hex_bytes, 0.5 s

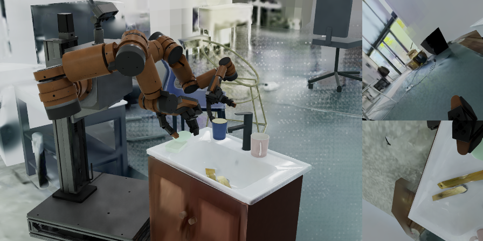R 13 696 1723, 14 92 -37, -92 -1 -39, 69, tips -86 -66 154, -134 -156 138, -89 -156 152, -38 -91 42, -19 -109 35. L 278 731 2227, 88 35 -32, -34 -2 -94, 151, tips -94 46 167, -183 208 115, -160 232 111, -37 91 42, -19 109 35. Camera 778, 0 34 94, 100 0 0

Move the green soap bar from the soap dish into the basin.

BDB596A625EC9069738F27F480A80A800800800800800800800800800800800800800800800800800800000800800800800800800800800800800800800800800800
